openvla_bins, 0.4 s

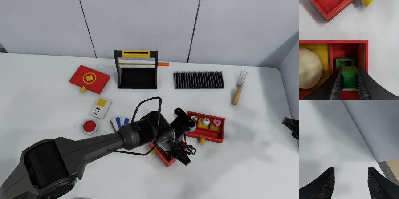R 449 97 701, 26 6 96, 85 46 -26, 40. L 79 155 782, 27 39 88, 61 64 -48, 20. Camera 827, 0 -50 -87

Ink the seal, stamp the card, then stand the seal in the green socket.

128 128 128 128 128 128 104 128 131 133 128 128 128 0
